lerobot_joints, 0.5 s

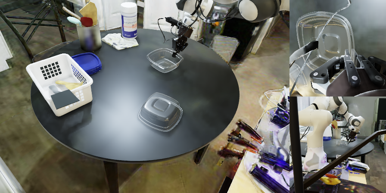R joints -6 57 -28 -76 55 108 139, 665 -212 43, 7 45 -89, -19 -87 -46, 12. Camera 215 679 639, 43 -59 -69, -79 -61 3
{"j1.pos": -6.2, "j2.pos": 57.4, "j3.pos": -28.2, "j4.pos": -76.3, "j5.pos": 55.4, "j6.pos": 107.9, "j7.pos": 139.4, "grip.pos": 14}

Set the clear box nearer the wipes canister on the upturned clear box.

{"j1.pos": -6.3, "j2.pos": 57.1, "j3.pos": -28.5, "j4.pos": -75.5, "j5.pos": 55.7, "j6.pos": 107.3, "j7.pos": 139.3, "grip.pos": 0}
